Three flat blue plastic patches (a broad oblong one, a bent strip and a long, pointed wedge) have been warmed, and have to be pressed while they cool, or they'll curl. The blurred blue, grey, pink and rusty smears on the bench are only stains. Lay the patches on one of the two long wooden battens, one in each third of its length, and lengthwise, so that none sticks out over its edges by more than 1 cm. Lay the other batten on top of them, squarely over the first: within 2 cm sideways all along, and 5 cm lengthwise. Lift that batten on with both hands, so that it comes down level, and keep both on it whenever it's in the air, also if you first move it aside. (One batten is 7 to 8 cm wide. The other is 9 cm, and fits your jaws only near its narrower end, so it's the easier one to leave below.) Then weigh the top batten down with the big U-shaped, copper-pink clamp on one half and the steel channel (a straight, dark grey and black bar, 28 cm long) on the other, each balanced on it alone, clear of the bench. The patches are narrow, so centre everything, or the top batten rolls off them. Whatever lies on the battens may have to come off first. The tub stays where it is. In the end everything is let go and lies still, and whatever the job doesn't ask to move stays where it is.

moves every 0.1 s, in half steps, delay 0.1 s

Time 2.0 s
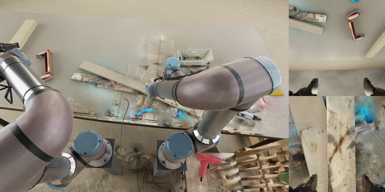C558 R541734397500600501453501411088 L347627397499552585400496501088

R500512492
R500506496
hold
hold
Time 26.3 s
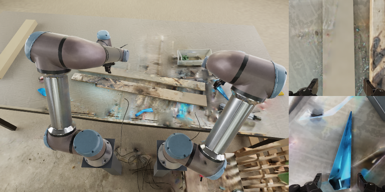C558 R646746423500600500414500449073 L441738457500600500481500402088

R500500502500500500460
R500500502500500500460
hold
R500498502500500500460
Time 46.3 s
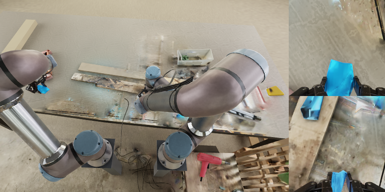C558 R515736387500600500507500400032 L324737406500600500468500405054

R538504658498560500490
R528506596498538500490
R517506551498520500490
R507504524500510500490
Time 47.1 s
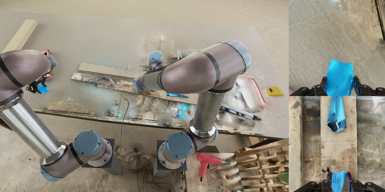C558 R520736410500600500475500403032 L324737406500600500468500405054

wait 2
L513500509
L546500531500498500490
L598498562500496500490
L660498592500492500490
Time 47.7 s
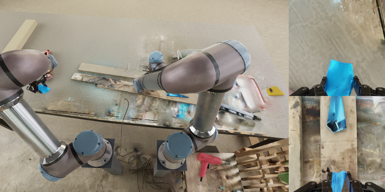C558 R520736410500600500475500403032 L326737408500600500468500405054

L722494617500490500490
L688494595500492500490
L728494596500492500490
L760496588500490500490
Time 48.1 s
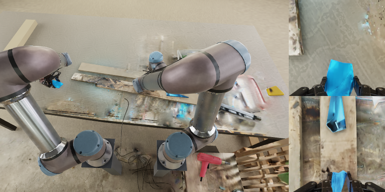C558 R520736410500600500475500403032 L348737420500600500471500404054

L715496567500492500490
L746496559500490500490
L761496544500490500490
L708496529502492500490
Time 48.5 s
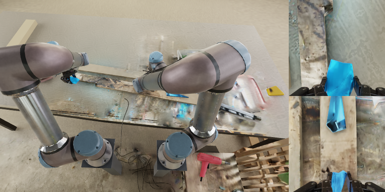C558 R520736410500600500476500403032 L376737429500600499474499403054

L719498517502492500490
L709498505502492500490
L696498496500492500490
L658498492500494500490
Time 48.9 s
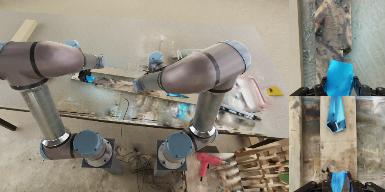C558 R520736410500600500475500403032 L403737432500600500478500402054

L608498493
L564498494
L534496498
L516496499
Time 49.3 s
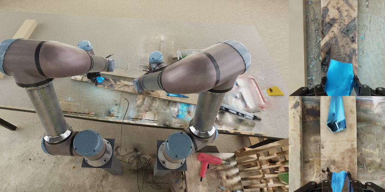C558 R520736410500600500475500403032 L418737431500600499480499402054

L508496500
L504496500
hold
hold
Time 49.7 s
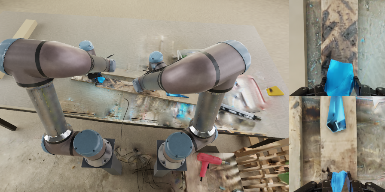C558 R520736410500600500475500403032 L420737431500600499480500402054

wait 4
R500504500 L498506500
R500508500 L498508500
R500512500 L498512500
R502512500 L498516500
R502514500 L498516500
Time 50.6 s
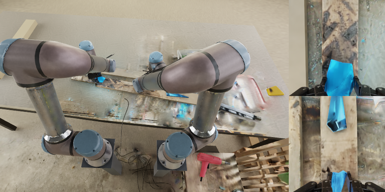C558 R520737410500600500475500403032 L420737431500600500480500402054

R502512500 L500516500
R502512498 L500514500
R502510498 L500514498
R502510498 L500514498
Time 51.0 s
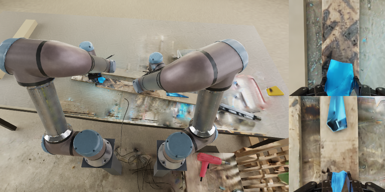C558 R520738410500600500475500403032 L420738431500600500480500402054

R502510498 L500512498
R502510498 L500512498
R502510498 L500512500
R502510498 L500512500
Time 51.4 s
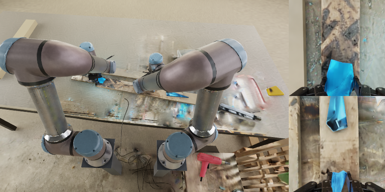C558 R520739410500600500475500403032 L420739431500600500480500402054

R502510498 L500512500
R502510498 L500512500
R502510498 L500512498
R500508500 L500512498
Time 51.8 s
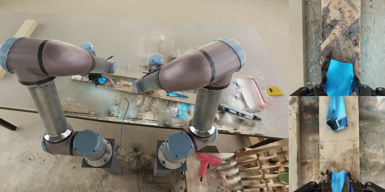C558 R520740410500600500475500403032 L420740431500600500480500402054

R500506500 L500510498
R500504500 L500508498
L500506498
L500504498
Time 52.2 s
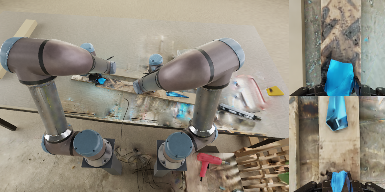C558 R520741410500600500475500403032 L420741431500600500480500402054

hold
hold
R500500500500500500540 L500502500500500500534
R500500500500500500540 L500500500500500500534
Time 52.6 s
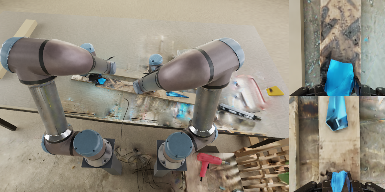C558 R520741410500600500475500403032 L420742431500600500480500402054

R500498500500500500540 L500498500500500500534
R500498500500500500540 L500498500500500500534
R500486500500500500540 L500486500500500500525
R502474498500500500536 L500474500500500500509
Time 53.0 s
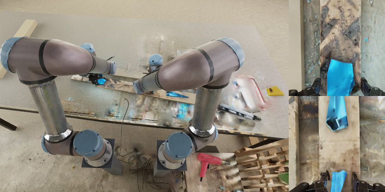C558 R520741410500600500475500403060 L420742431500600500480500402083

R500470500500500500521 L500470502
R500474500500500500517 L500472504
R500482500500500500512 L500480504
R500490502 L500486502
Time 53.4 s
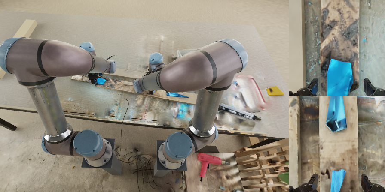C558 R520738410500600500475500403087 L420739431500600499480499402088

R500494502 L500492502
R500496502 L500494502
hold
hold
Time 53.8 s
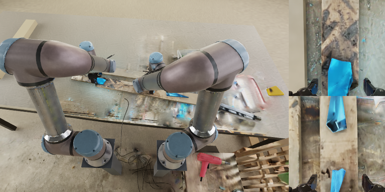C558 R520737410500600500475500403088 L420738431500600500480500402088

hold
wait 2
L522504535
L577506607
L637514672
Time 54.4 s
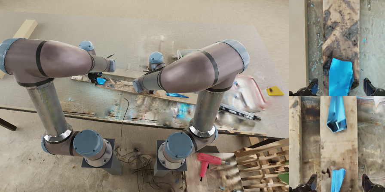C558 R520737410500600500475500403088 L420737433500600500480500402088

L626514655
L627516644
L590512597
L560510558
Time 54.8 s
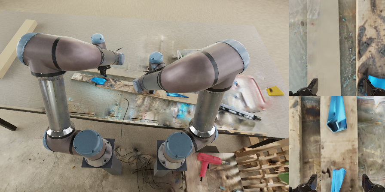C558 R520737410500600500475500403088 L435739451500600500480500402088

L534508532
L517506515
L508504505
L504504502
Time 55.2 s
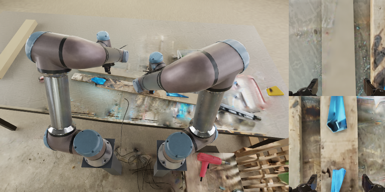C558 R520737410500600500475500403088 L440739457500600500480500402088

hold
hold
hold
hold
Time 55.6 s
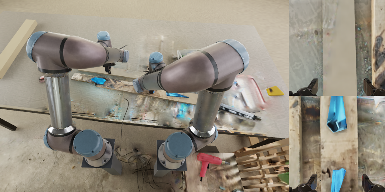C558 R520737410500600500475500403088 L441740457500600500480500402088

hold
R513500517
R552502557500498500500
R607506608500494500500
R661510648500492500500
R696514660500490500500
R664512626500492500500
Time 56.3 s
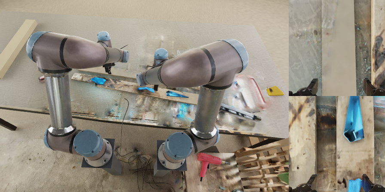C558 R531738421500600500477500403088 L441740457500600499480500402088

R640512596500494500500
R592508558
R556504535
R531502520
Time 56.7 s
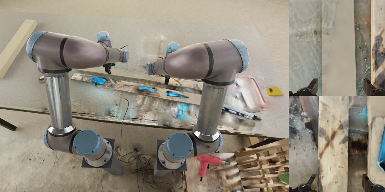C558 R548740433500600500480500402088 L441740457500600499480500402088

R515500511
R506498506
hold
R496498498
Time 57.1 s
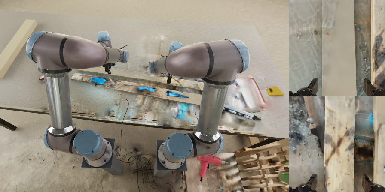C558 R552740435500600500480500402088 L440740457500600500480500402088

R494500496
R494500496
R494500496
R496500498
hold
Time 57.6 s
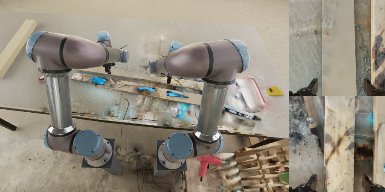C558 R551740435500600500480500402088 L440740457500600500480500402088

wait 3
R502504500 L500506500
R502510500 L500512500
R502514500 L500516500
R502520500 L500522498
R502522498 L500524498
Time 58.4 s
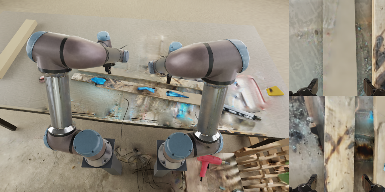C558 R551740435500600500480500402088 L441740457500600500480500402088

R502520498 L500524496
R502520498 L500522496
R502518498 L500520496
R502516498 L500518496
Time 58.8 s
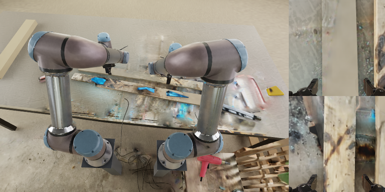C558 R551742435500600500480500402088 L441742457500600500480500402088

R500516498 L500516498
R500514498 L500516498
R500514498 L500516498
R500512498 L500514498
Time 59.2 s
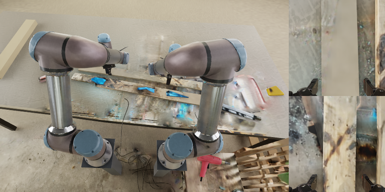C558 R551744435500600500480500402088 L441744457500600500480500402088

R500512500 L500514496
R500512500 L500514496
R500512500 L498514496
R502512498 L500514496
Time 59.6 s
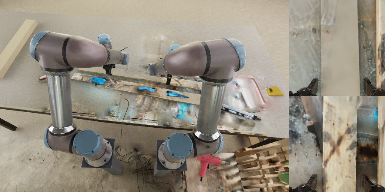C558 R551745435500600500480500402088 L441745457500600500480500402088

R502512498 L500514496
R502512498 L500514496
R500512498 L500514496
R500510498 L500512498
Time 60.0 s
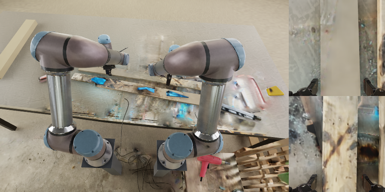C558 R551746435500600500480500402088 L441746457500600500480500402088

R500508498 L500510498
R500506498 L500508498
R502506498 L500508498
R500504500 L500506498
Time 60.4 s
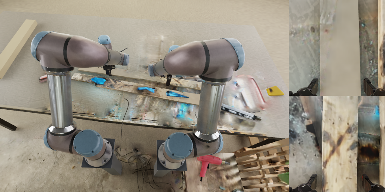C558 R551746435500600500480500402088 L441746457500600500480500402088

R500504500 L500506498
L500504498
hold
hold
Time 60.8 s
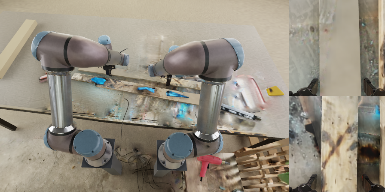C558 R551747435500600500480500402088 L441747457500600500480500402088

hold
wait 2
R500498500500500500460 L500498500500498500460
R500498500500500500460 L500498500500498500460
R500498500500500500460 L500498500500498500460
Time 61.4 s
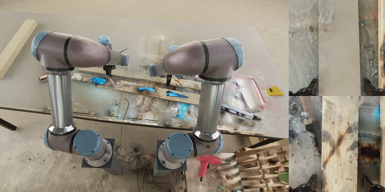C558 R551747435500600500480500402088 L440747457500600500480500402088

hold
R500498500500500500460 L500498500500500500460
R500500500500500500460 L500498500500500500460
R500500500500500500460 L500498500500500500460
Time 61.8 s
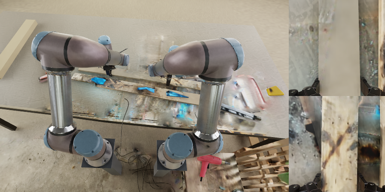C558 R551747435500600499480499402073 L440747457500600499481500402078

R500500500502500500460
hold
hold
hold
hold
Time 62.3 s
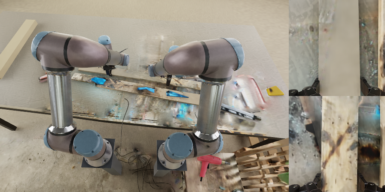C558 R551747435500600500480500402073 L440747457500600500481500402078

hold
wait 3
R502488500 L500488502
R502476500 L500476502
R500464500 L500464500
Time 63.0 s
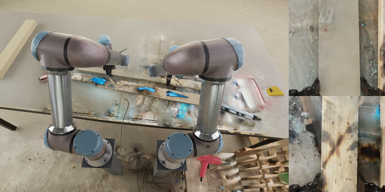C558 R551747435500600500480500402073 L440747457500600499481499402078

R500456500 L500458502
R500452500 L500452502
R500450502 L498452502
R500458502 L498460500
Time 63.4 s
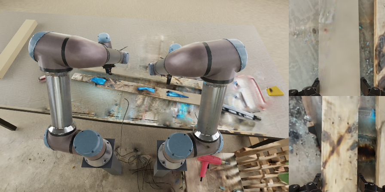C558 R551742435500600500480500402073 L441742457500600499481499402078

R500470502 L498472500
R500480500 L500482500
R500488500 L500490500
R500494500 L500494502
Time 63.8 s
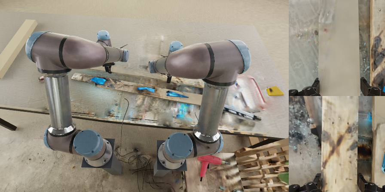C558 R551738435500600500480500402073 L441738457500600499481499402078

L500498502
L498498502
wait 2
R497500490 L497500488
R495500476 L495500476
R494500464 L492500464
R491502456 L491502458
